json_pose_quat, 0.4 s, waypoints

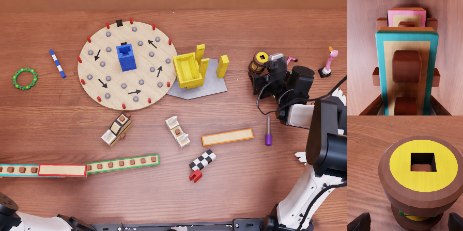R 484 -283 36, 81 27 -52, 31 -95 0, 62. L 182 503 80, -2 -4 -100, 100 -4 -2, 31. Camera 48 24 895, 32 -2 -95, -3 -100 1
{"right": {"position": [0.484, -0.283, 0.036], "rotation": [0.078, -0.860, -0.138, -0.485], "gripper": 0.062}, "left": {"position": [0.182, 0.503, 0.080], "rotation": [0.007, 0.723, 0.691, -0.020], "gripper": 0.031}}

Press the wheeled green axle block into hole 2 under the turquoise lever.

{"right": {"position": [0.497, -0.282, 0.028], "rotation": [0.071, -0.862, -0.128, -0.484]}, "left": {"rotation": [0.007, 0.723, 0.691, -0.019], "gripper": 0.020}}
